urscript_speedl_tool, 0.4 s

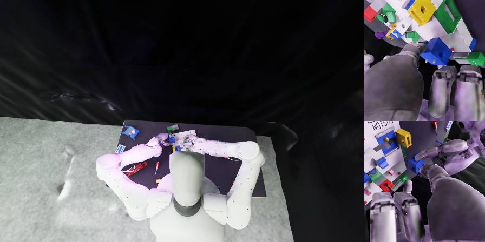R 36 1160 544, -73 68 3, -42 -42 -81, 29, tips -40 -76 199, -36 -111 197, -18 -75 99, 1 -78 91, 19 -87 80. L -49 1212 585, 53 84 12, -28 4 96, 38, tips -45 73 198, -45 122 199, -17 75 101, 3 76 93, 21 82 84. Camera 1324, 2 85 53, 100 -2 0

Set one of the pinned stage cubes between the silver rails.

speedl(in_tool([0.000, 0.000, 0.000, 0.00, 0.00, 0.00]), a=5) # right
rq_move(169) # right
set_thumb([0.000, 0.000, 0.000]) # right
set_index([0.000, 0.000, 0.000]) # right
set_middle([0.000, 0.000, 0.000]) # right
set_ring([0.000, 0.000, 0.000]) # right
set_little([0.000, 0.000, 0.000]) # right
speedl(in_tool([-0.020, -0.022, 0.040, -0.02, 0.04, 0.05]), a=5) # left
rq_move(166) # left
set_thumb([0.000, 0.000, 0.000]) # left
set_index([0.000, 0.000, 0.000]) # left
set_middle([0.000, 0.000, 0.000]) # left
set_ring([0.000, 0.000, 0.000]) # left
set_little([0.000, 0.000, 0.000]) # left
